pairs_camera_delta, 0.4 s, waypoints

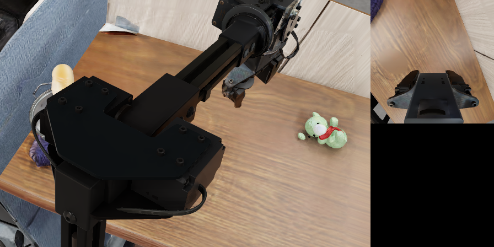R 84 -51 611, -5 44 89, 74 -59 33, 47. Camera 589, 0 -57 -82

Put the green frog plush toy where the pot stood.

position x=+83 y=+9 z=+7 rotation rx=-4.3 ry=-2.0 rz=-7.4 grip=+1
